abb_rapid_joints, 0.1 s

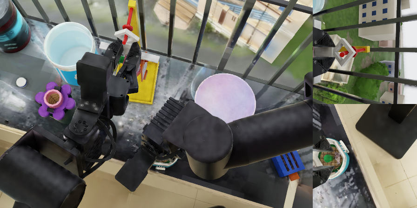R joints -59 -26 98 -114 29 52 78, 307 -12 33, 0 0 -100, 78 63 0, 28. L joints -8 21 -23 -133 32 56 16, 501 22 234, 81 -43 -39, -47 -88 0, 18. Camera 174 34 891, 28 -6 -96, -21 -98 0
T_ROB_R: MoveAbsJ [-59.4,-26.2,97.5,-114.0,29.2,52.4,78.1], vmax, fine, tool0;
T_ROB_R: g_MoveTo 28.1;
T_ROB_L: MoveAbsJ [-8.0,21.0,-23.1,-133.5,31.7,56.1,15.8], vmax, fine, tool0;
T_ROB_L: g_MoveTo 18.1;

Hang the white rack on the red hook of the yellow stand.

T_ROB_R: MoveAbsJ [-59.4,-26.3,97.5,-114.0,29.2,52.3,78.1], vmax, fine, tool0;
T_ROB_R: g_MoveTo 27.8;
T_ROB_L: MoveAbsJ [-8.2,20.8,-23.0,-133.4,31.9,56.8,16.0], vmax, fine, tool0;
T_ROB_L: g_MoveTo 37.8;
